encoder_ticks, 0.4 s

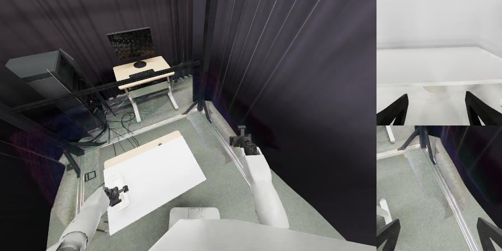R joints 7 -8 0 97 0 -41 0, 582 -284 397, 76 -7 -65, 1 -99 13, 90. L joints -8 35 -10 -44 -35 1 41, 243 594 72, 0 1 -100, -86 -51 0, 66. Torso joints -30. Base. Camera 161 58 1139, 58 0 -82, 0 -100 0
2126,1960,2047,3148,2044,1585,2046,90,1957,2450,1932,1553,1654,2064,2516,66,-30,0,0,2048

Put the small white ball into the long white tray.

2126,1960,2047,3148,2044,1585,2046,89,1864,2494,1973,1391,1684,2127,2566,90,-30,0,0,2048
